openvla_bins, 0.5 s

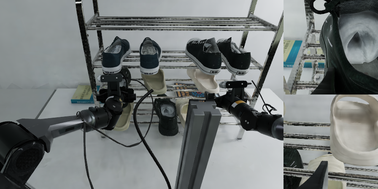R 307 -5 769, -11 -37 92, 99 -6 9, 93. L -93 -15 767, -1 -34 94, 100 -2 0, 76. Camera 678, 0 -83 -56

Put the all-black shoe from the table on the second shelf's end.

128 128 128 128 128 128 255 127 128 129 129 128 129 98
